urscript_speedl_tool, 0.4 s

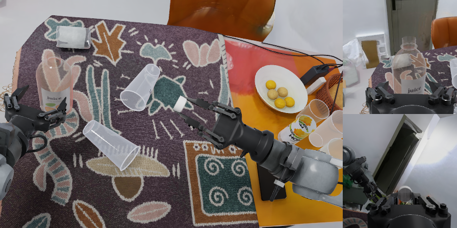R 174 564 334, -93 -1 38, 33 -49 81, 31. L -106 726 415, 20 42 89, 98 0 -21, 89. Camera 865, 23 85 47, 97 -26 0

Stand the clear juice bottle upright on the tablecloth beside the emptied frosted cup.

speedl(in_tool([0.000, 0.000, 0.000, 0.00, 0.00, 0.00]), a=5) # right
rq_move(255) # right
speedl(in_tool([0.001, 0.005, 0.120, 0.00, 0.00, 0.00]), a=5) # left
rq_move(0) # left
